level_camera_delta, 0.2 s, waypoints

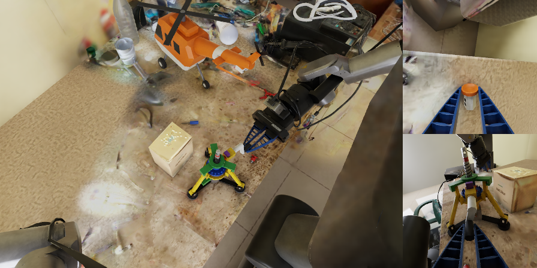R 133 643 309, -73 26 -63, -61 16 78, 14. L -418 711 58, -50 86 4, -80 -48 37, 26. Camera 733, 0 88 48, 100 0 0

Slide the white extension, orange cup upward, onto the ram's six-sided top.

R500500500500500500486 L500500498499500500474
